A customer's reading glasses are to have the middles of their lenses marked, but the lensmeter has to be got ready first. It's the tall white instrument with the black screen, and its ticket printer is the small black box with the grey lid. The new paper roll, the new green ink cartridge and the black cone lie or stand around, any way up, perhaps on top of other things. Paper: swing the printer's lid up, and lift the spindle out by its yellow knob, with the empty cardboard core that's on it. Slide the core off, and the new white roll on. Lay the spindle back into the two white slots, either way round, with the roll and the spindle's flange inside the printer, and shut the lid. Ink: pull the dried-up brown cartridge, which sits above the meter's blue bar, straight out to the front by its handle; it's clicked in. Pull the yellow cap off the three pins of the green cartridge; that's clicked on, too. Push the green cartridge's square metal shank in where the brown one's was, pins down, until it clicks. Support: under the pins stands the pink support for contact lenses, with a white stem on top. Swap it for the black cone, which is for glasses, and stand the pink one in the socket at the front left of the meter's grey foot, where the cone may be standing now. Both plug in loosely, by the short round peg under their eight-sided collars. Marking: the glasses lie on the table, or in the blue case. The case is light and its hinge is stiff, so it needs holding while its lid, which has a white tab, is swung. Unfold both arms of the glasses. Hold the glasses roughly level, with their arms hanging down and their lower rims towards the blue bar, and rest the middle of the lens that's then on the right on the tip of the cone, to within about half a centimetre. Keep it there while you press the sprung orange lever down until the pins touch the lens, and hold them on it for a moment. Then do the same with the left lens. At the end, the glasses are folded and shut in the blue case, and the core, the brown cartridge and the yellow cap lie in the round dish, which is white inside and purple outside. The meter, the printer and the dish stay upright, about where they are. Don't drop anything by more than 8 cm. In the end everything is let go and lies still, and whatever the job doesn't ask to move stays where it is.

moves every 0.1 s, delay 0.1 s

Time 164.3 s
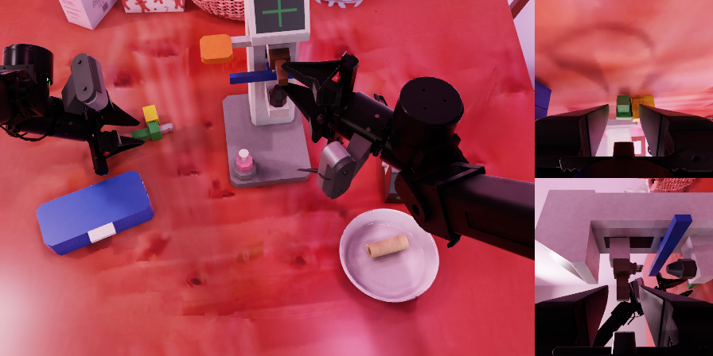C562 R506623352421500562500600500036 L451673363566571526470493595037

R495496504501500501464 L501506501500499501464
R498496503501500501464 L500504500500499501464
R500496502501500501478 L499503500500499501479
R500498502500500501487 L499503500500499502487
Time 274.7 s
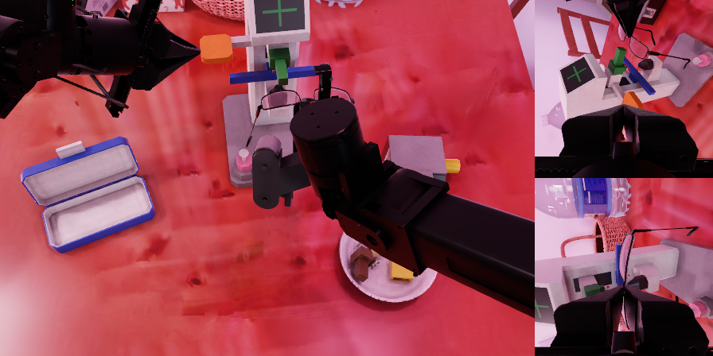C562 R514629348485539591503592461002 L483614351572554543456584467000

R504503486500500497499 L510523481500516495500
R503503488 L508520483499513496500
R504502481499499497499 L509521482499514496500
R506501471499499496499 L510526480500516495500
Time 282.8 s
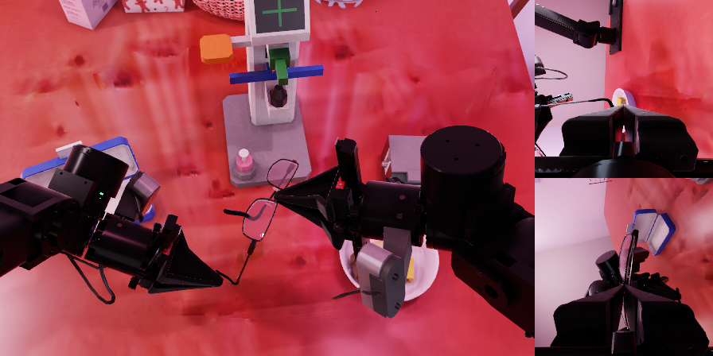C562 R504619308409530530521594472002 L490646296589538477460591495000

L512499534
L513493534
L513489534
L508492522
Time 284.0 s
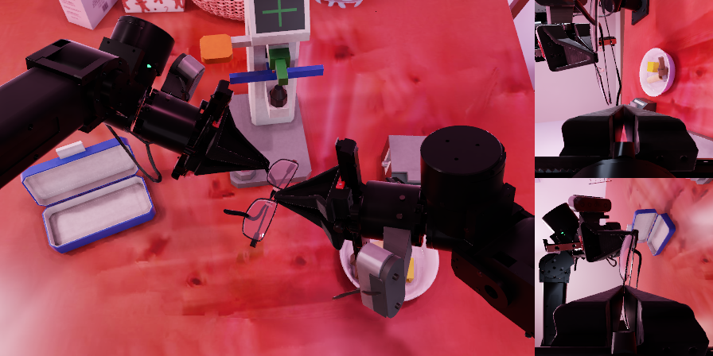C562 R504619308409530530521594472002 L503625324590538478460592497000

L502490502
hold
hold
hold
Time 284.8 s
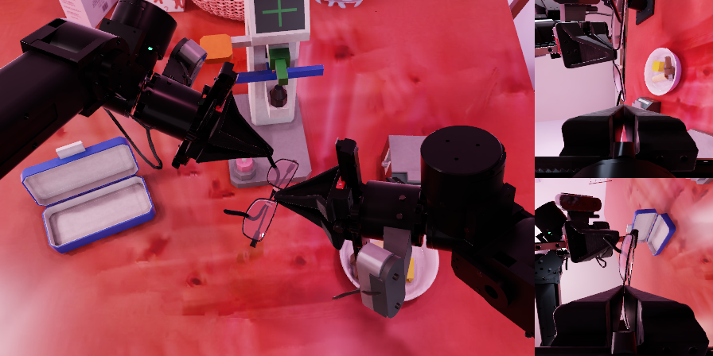C562 R504619308409530530521594472002 L503622324589539478459591495000

L469495503507501501500
L464500498512503501500
L462505495518504502500
L462508494521504502500
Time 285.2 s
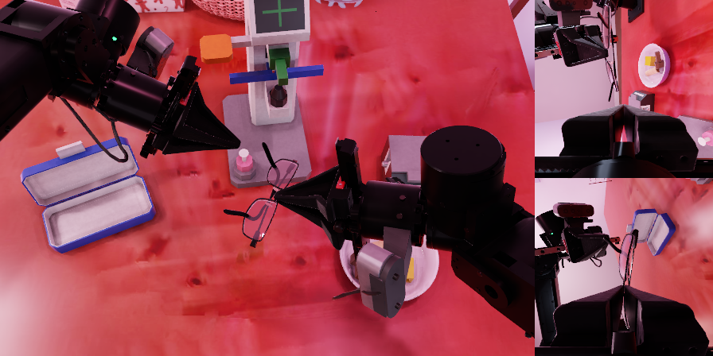C562 R504619308409530530521594472002 L491621325588543482457590506000

L462511494522504503500
L463512494522504503500
R490506502500504498499 L463513494522504503500
R480512504499507495499 L463514495522504502500
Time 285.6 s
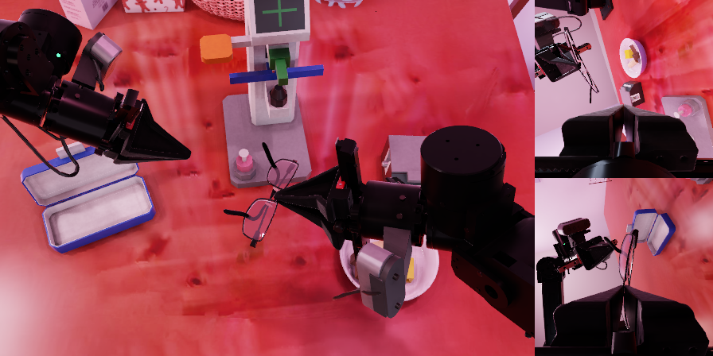C562 R503620307410531531522593472002 L477626324586549491455584531000

R485508506499507496499 L477509496515503501500
R483507509499509497499 L482508496513503501500
R474510509499511496499 L481508496513503501500
R469515509498512494499 L475510497515502502500
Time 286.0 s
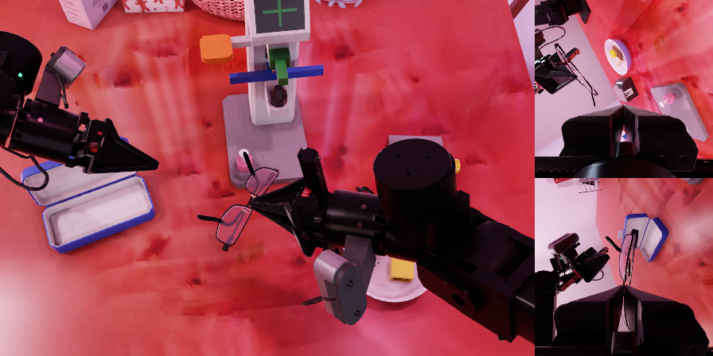C562 R494627308415539537527590467002 L468630323586552497455577546000

R470513512499513494499 L475510496515502502500
R469513512499514494499 L476510496516503502500
R468514511498514494499 L476511497516503502500
R481508508499510497499 L485507497511502501500
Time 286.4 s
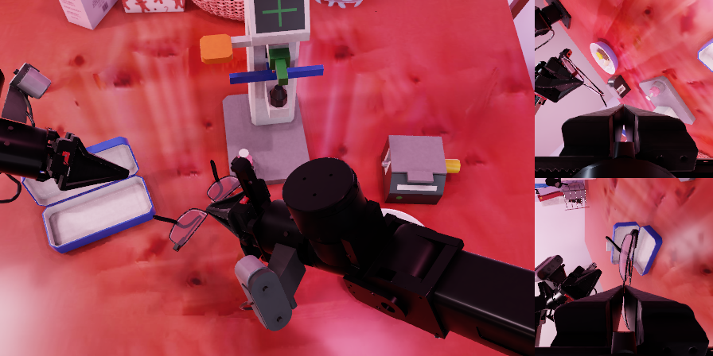C562 R481633311425548547531587461002 L458634322584553505455566559000

R482509509499510497499 L485506497510502501500
R475511510498511495499 L481508497512503501500
R468516508498512494499 L476511496514502501500
R481511507499509496499 L485507496510502501500
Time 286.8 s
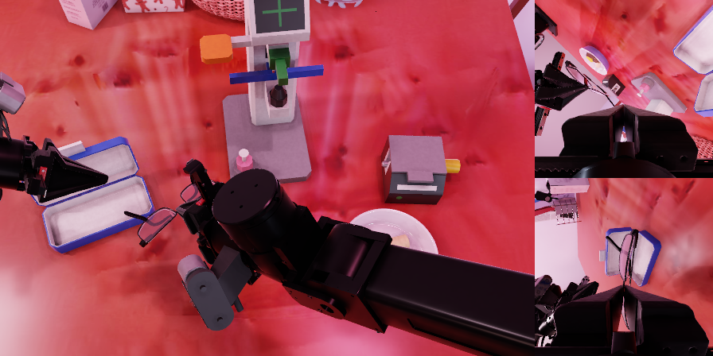C562 R472639313435554553532584455002 L451637322584554511455557569000

R482511508499510496499 L486506496510502501500
R475511510498511495499 L482508496512503501500
R468517508498512494499 L477511496514502501500
R482512505498509496499 L486507496509502500500
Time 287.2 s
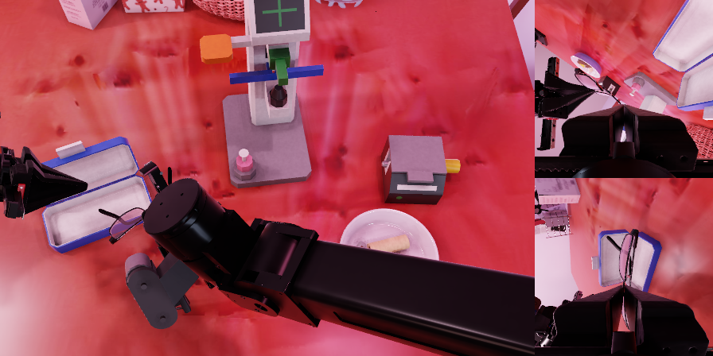C562 R462644315444559558533580450002 L444641321583553517455546577000

R483512506499510495499 L487507496509502500500
R475513509499511495499 L483510496511502500500
R469519508498512493499 L478513496513502500500
R483515504498509495499 L487507497510502499500
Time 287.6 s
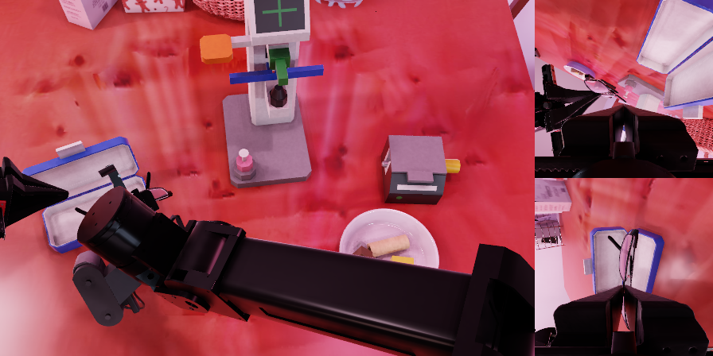C562 R452650317455565562533576444002 L436646320582553522455534583000

R485514506499509495499 L486507496511502499500
R477515509499511495499 L481511496513502499500
R476518508499511494499 L479513495513502499500
R487520506498507494499 L482511495513503499500
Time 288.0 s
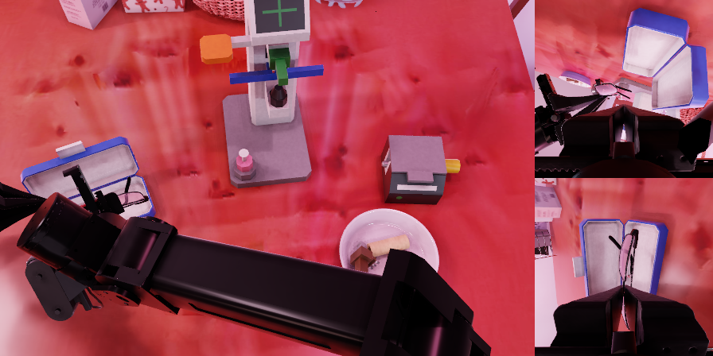C562 R443656319466568565531573439002 L429651320582550528457522588000

R494516508499505496499 L484509496512502499500
R496512511500504498499 L486508496510501499500
R497510510501503499499 L490506497509501499500
R498508508 L493504497507501499500
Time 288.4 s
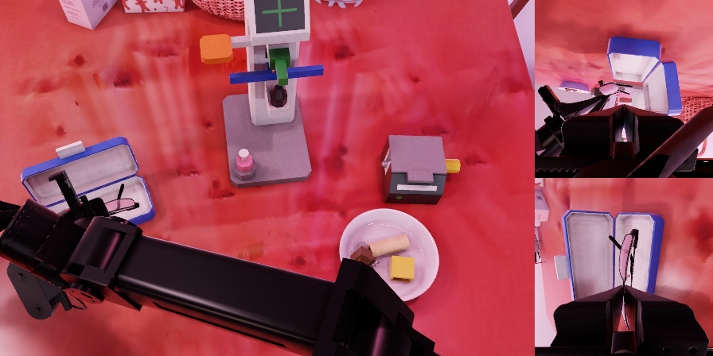C562 R440661321470571564532571437002 L422655319582547532459509591000

R498507508 L495502497505500498500
R498507508 L496501497504500498500
R498508508 L496501498503500498500
R498507508 L496501498503500498500
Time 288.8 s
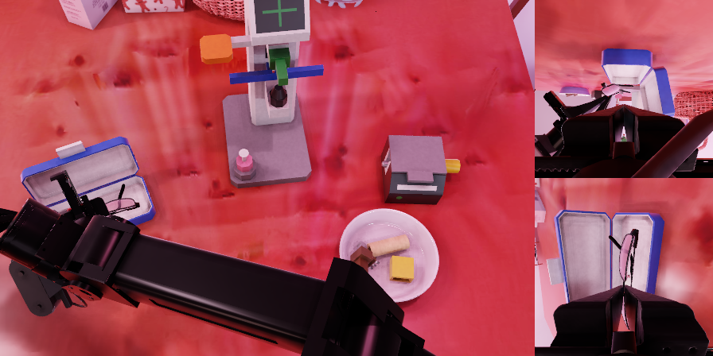C562 R440663322471571564532570437002 L419658319582546534460503592000

R497506508 L496500498503500498500
R497506508 L496500498503500497500
R498504507 L499499498501499497500
R499502505 L501497498500499497500
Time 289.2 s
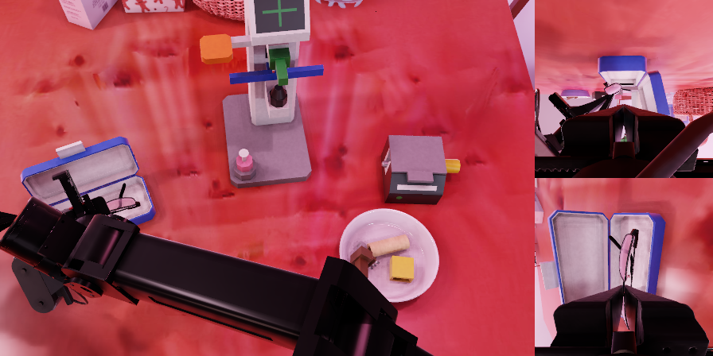C562 R439665324472571565532571437002 L417659319582545535461499592000

R499500504 L503496498
R498500503 L503496498
R499500503 L503496498499499497500
R499501503 L503496498499499497500
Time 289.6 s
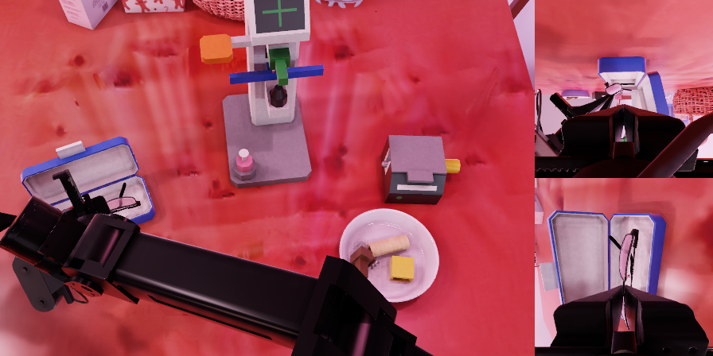C562 R439665324471571565532571437002 L417659319582545535461498592000

R499501503 L503496498499499497500
R499501503 L503496498499499497500
R499501503 L503496498499499497500
R499501503 L502497499
R499501503 L501498499
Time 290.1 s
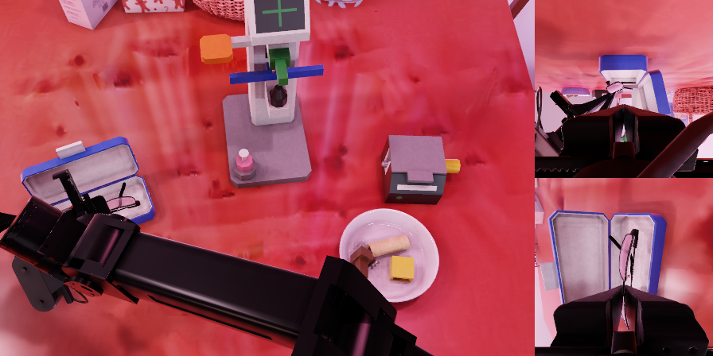C562 R439665324471571565532571437002 L418658318583543536461500592000

R500501503
R500501503
R500501503
R500501502
R500501502
R500501502
R500501502
R500501502
R500501502
R500501502
R500501502
R500501502
R500500502
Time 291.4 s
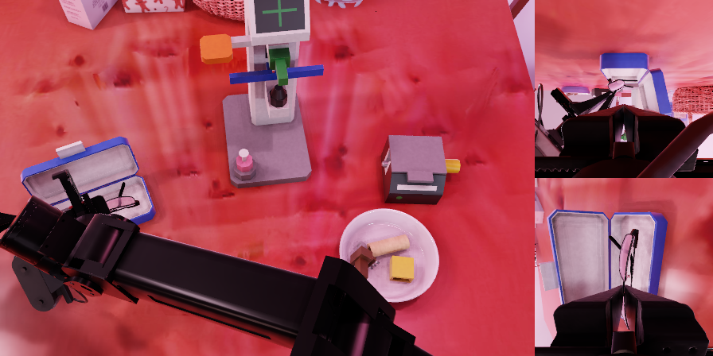C562 R439665324471570565532571437002 L418658318583543536460500592000

hold
hold
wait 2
R500505502
R499509504
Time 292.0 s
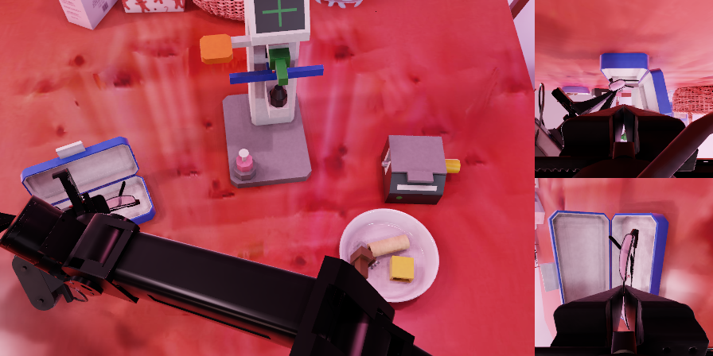C562 R439665325471570565531571437002 L418658318583543536460500592000

R499509504
R500509501
R499506500
R499507499
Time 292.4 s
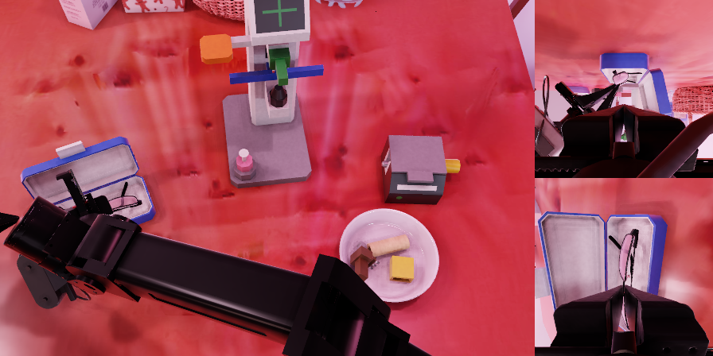C562 R438668326471570566531572438002 L418658318583543536460500592000

R501508499
R501509499
R500509499
R501508499
